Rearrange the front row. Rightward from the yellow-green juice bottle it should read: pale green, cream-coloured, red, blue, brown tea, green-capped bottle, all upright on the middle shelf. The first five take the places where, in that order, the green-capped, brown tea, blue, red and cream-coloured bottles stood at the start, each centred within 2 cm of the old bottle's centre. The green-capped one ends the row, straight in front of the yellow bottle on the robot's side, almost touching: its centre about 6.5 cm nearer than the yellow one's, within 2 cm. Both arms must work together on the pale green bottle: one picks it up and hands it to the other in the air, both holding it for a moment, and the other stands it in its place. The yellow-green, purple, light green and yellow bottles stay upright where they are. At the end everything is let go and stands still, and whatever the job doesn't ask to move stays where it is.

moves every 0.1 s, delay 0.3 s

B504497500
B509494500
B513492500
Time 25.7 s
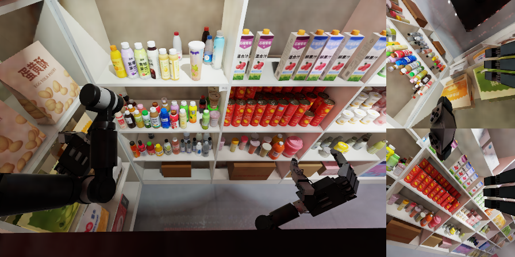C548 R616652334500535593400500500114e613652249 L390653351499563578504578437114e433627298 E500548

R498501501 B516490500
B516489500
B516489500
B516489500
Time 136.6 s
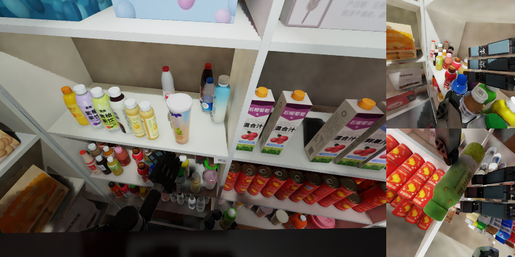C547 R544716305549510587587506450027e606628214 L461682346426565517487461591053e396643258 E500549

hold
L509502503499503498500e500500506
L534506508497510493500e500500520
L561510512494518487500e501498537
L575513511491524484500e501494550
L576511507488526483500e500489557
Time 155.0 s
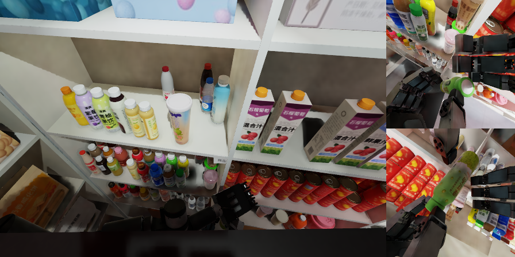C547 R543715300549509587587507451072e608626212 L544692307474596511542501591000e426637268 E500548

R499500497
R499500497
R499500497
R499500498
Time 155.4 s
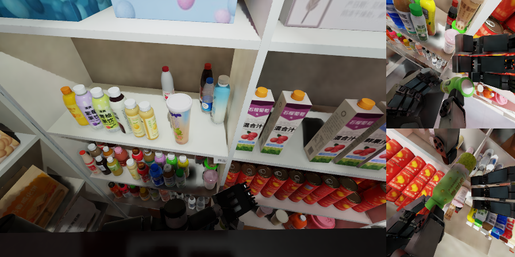C547 R542715298549509587587506451072e608626211 L544692307474596511542501591000e426637268 E500548

R499500498
R500500498
R500501498
R499501498
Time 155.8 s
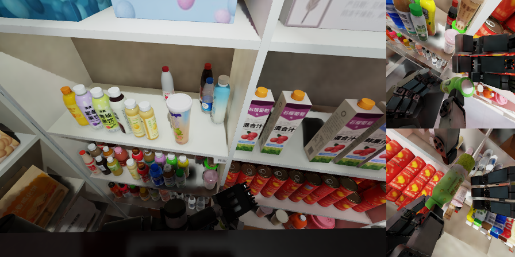C547 R541715297549509587587507451072e608626211 L544692307474596511542501591000e426637268 E500548

R499500498
R500500498
R500500498
R499500498
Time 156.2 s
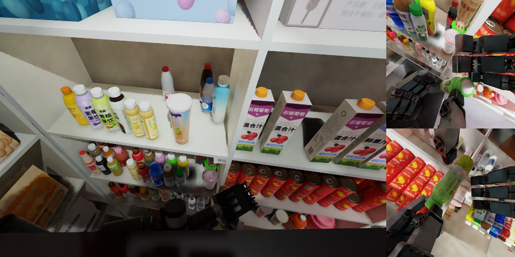C547 R541715296549509587587506451072e608625210 L544692307474596511542501591000e426637268 E500548

R499500498
hold
hold
hold
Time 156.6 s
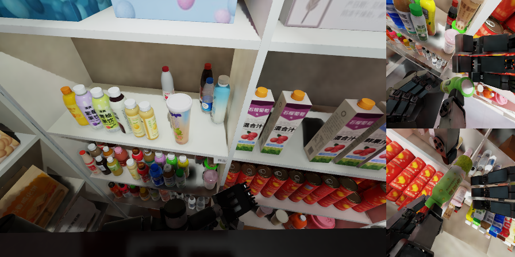C547 R541715296549509587587507451072e607625210 L544692307474596511542501591000e426637268 E500548

hold
L498501502501500500500e498501499
L493501507504500500500e493503498
L487501513507500499500e488505497
L482501518510499499500e483507495
L479501519512500500500e481507495
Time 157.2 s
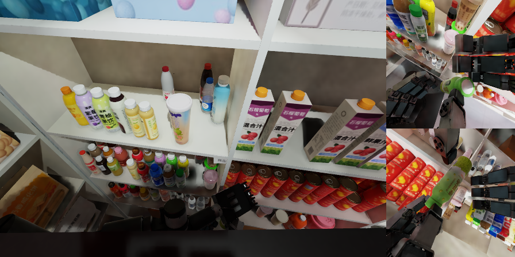C547 R540715295549509587587506451072e607625210 L544692308474596512542500591000e425637267 E500548

L479498519512501500500e480506495
L481498515510501500500e482506495
L485498510508501500500e485504496
L491499506506501500500e491503498
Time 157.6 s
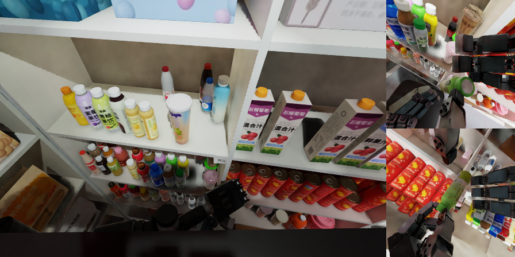C547 R541715295549509587587506451072e607625210 L537692315475593526542486590000e419640266 E500548

L496500503e496501499
hold
hold
hold
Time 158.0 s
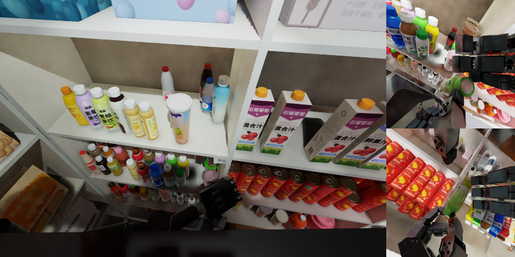C547 R541715295549509587587506451072e607625210 L531691319476590535543477587000e413641264 E500548

hold
L494502502499498499500e497501496
L477506508495492498500e489503486
L453511517491484496500e479504473
L426518523489477495500e469504460
L398520527490472496500e461500450
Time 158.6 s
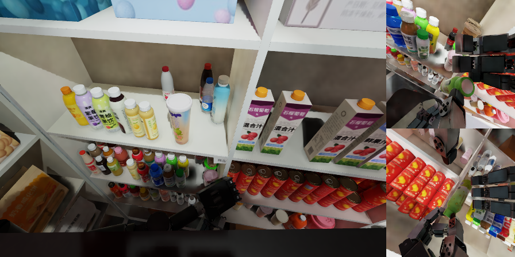C547 R541715295549509587587506451072e607625210 L529691319476591533540478589000e412642261 E500548

L375520525492470497500e455494445
L356512524496469499500e453486443
L347501517500470502500e454479444
L349483512505473504500e456473448
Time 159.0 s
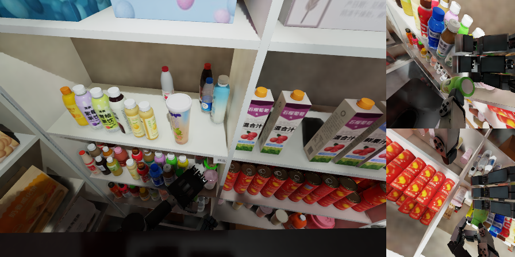C547 R541715295549509587587506451072e607625210 L494697329476597510504490599000e399641244 E500548

L364470506507479506500e460470456
L388462503508484507500e467471465
L421465500507490505500e476476475
L455478499504495503500e486485485
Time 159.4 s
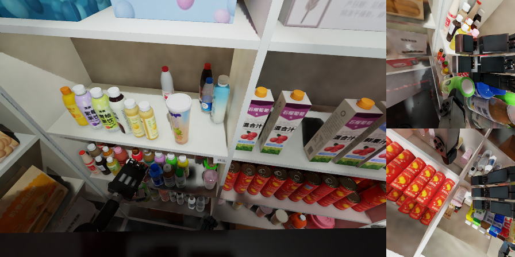C547 R540715295549509587587506451072e607625210 L431694337472596502463487592000e380633222 E500548

L483492498502498502500e495494494
L498499499
hold
hold
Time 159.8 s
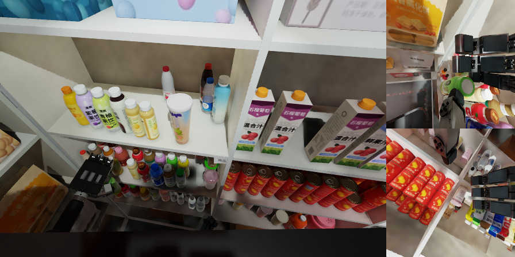C547 R541715295549509587587506451072e607625210 L402682337465594506452477585000e371625213 E500548

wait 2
L502503503499501499500e497502505
L507510512498504497500e490507518
L511518524497506495500e482513534
L509521535496507495500e476514548
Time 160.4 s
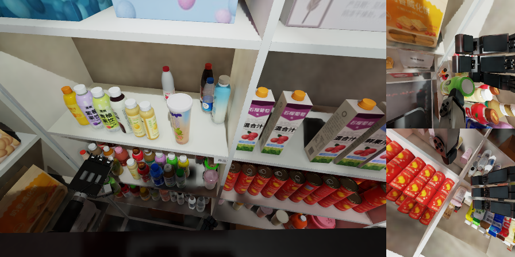C547 R541715295549509587587506451072e607625210 L402682337465594506453477585000e370625214 E500548

L504520542495507496500e473512557
L496516546495505496500e474507558
L490509546496503497500e477501554
L486503540497502498500e482498544
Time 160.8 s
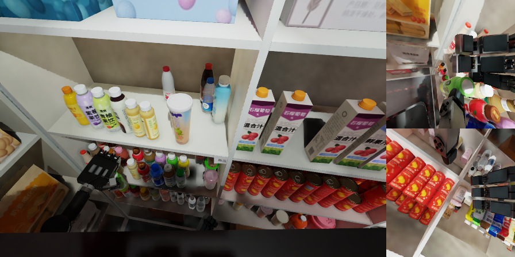C547 R541715295549509587587506451072e607625210 L406690348472596503459485590000e363629228 E500548

L491500525e489497527
L496499510e496499510
L499499502
hold
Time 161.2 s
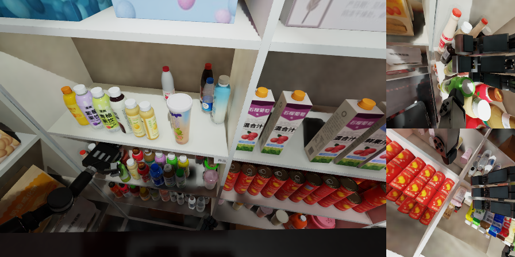C547 R541715295549509587587506451072e607625210 L401693365476597499463491592000e354630248 E500548

hold
hold
L500501503500502501500
L501502505500504502500
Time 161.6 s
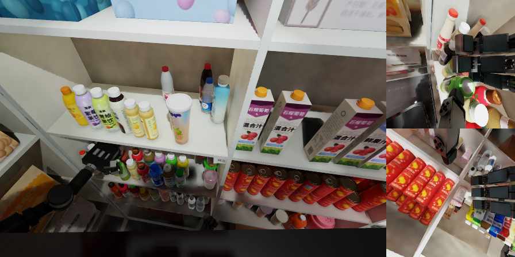C547 R541715295549509587587506451072e607625210 L401693366476597499463492592000e353630250 E500548

L501502508
L502501510
L502501510
L502501509
L501501508
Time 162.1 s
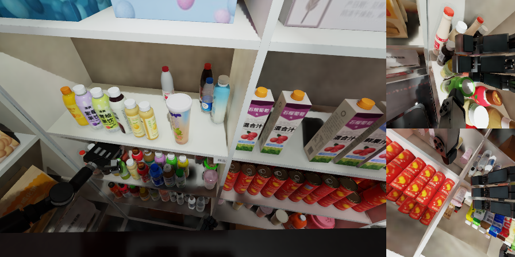C547 R541715295549509587587506451072e607625210 L401694369474597500466491594000e352629253 E500548

L501502504
L501504501
L501503500500500500540
L500501500500500500540
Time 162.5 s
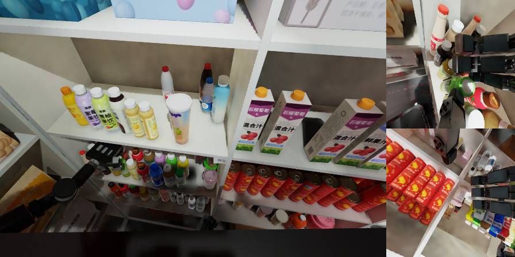C547 R541715295549509587587506451072e607625210 L402694372474597500466491594000e353630256 E500548

L500500501500500500524
L500500500500500500511
hold
hold
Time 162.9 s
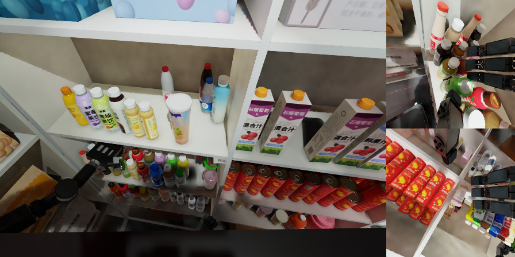C547 R541715295549509587587506451072e607625210 L402695373475597500466491594046e354630257 E500548

hold
hold
hold
L502496502497500500500
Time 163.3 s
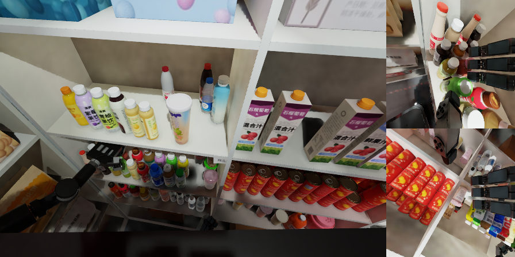C547 R541715295549509587587506451072e607625210 L402695373475597500466491594053e353630257 E500548

L505492504495500501500
L510490503496500499500
L511490500
L507491500
L503495500
hold
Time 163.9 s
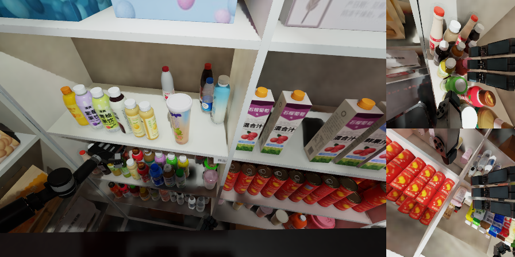C547 R541715295549509587587506451072e607625210 L404691374474596495466495594053e352629260 E500548

hold
hold
hold
L501495499501494497500e509507491
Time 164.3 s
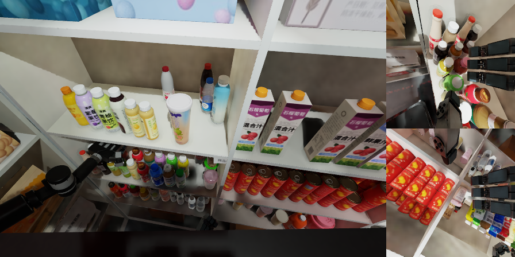C547 R541715295549509587587506451072e607625210 L405689374474596495466496594053e351629261 E500548

L500485494501482491500e525516475
L496482485499474487500e536520465
L493489483497478488500e531514470
L496498491498491495500e513505487
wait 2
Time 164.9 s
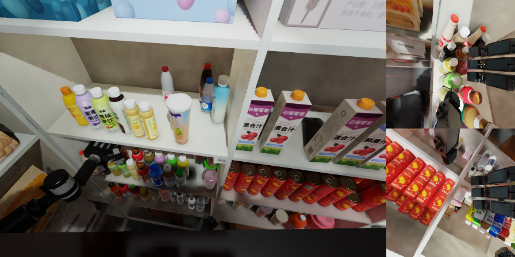C547 R540715295549509587587506451072e607625210 L404684371488599491443501582053e360633253 E500548

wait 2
L500499484500502505500e490495493
L501494451500506513500e470484483
L501492444499506513500e466480483
L501497470498503506500e482489492
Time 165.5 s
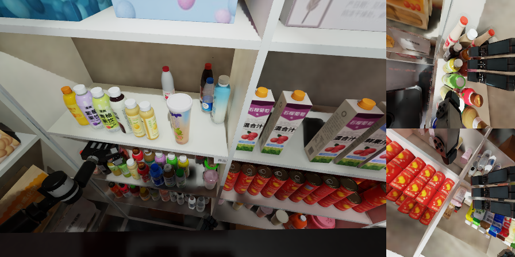C547 R541715295549509587587506451072e607625210 L404683368490599489439502579053e362634249 E500548

L500500493
hold
hold
hold
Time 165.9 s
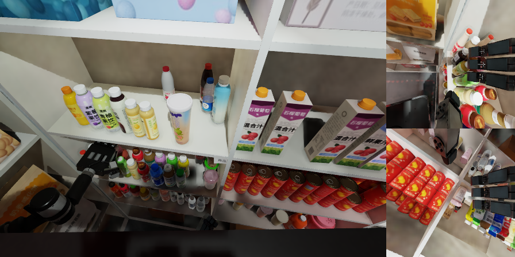C547 R541715295549509587587506451072e607625210 L405681352476596489444496583053e353629245 E500548

hold
hold
hold
hold
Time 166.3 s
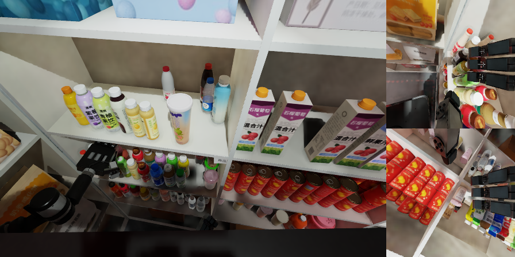C547 R541715295549509587587506451072e607625210 L405681352476596489444496583053e353629245 E500548

hold
hold
hold
hold
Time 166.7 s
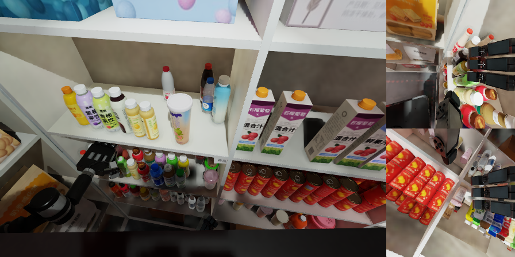C547 R541715295549509587587506451072e607625210 L405681352476596489444496583053e353629245 E500548

hold
hold
hold
hold
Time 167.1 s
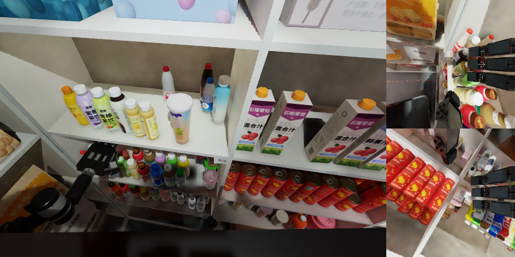C547 R541715295549509587587506451072e607625210 L405681352476596489444496583053e353629245 E500548

done
